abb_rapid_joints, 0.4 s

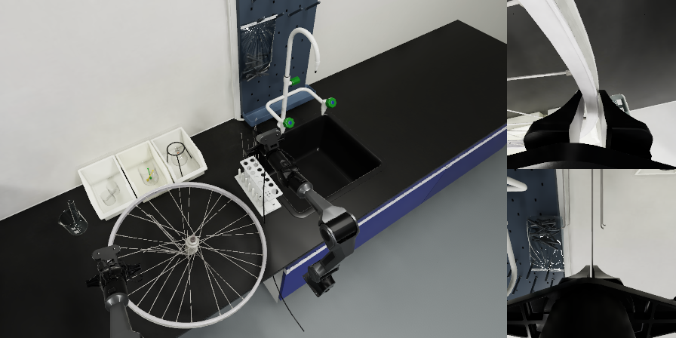R joints -4 87 -65 1 -14 -1, 475 -347 347, 100 -8 1, 8 100 0, 3. L joints -5 87 -58 15 35 -6, 377 304 133, 61 7 -79, 13 97 19, 14. Camera -236 142 1235, 51 -34 -79, -56 -83 0
T_ROB_R: MoveAbsJ [-3.8,86.7,-65.1,0.7,-14.4,-1.2], vmax, fine, tool0;
T_ROB_R: g_MoveTo 3.3;
T_ROB_L: MoveAbsJ [-5.2,87.2,-57.8,15.2,35.5,-6.1], vmax, fine, tool0;
T_ROB_L: g_MoveTo 14.4;

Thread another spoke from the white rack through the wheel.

T_ROB_R: MoveAbsJ [3.9,82.2,-65.1,-0.7,-9.6,0.4], vmax, fine, tool0;
T_ROB_R: g_MoveTo 0.0;
T_ROB_L: g_MoveTo 9.1;
